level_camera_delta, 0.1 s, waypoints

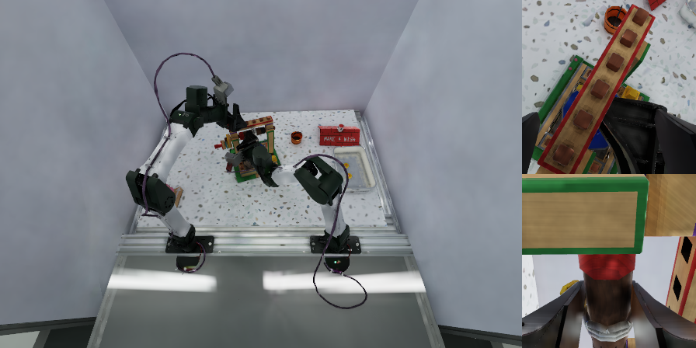R -94 735 638, -52 0 86, 0 -100 0, 33. L -126 625 629, 70 43 57, 68 -19 -70, 85. Camera 932, -4 86 51, 100 5 0

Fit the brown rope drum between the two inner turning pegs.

R508499500492503498467 L500501500500500500501
